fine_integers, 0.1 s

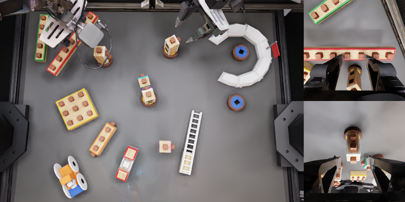R 286 -93 109, -26 43 -86, -87 -49 2, 50. L 288 225 83, -2 3 -100, 85 -53 -3, 45. Camera 3 0 712, 14 0 -99, 0 -100 0
28601,-9315,10944,-24233,14261,6760,4998,28829,22490,8262,-27231,-15055,23,4523

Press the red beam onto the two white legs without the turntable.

28596,-9316,10939,-24240,14243,6766,5070,27810,22237,11991,-29386,-10923,-155,0
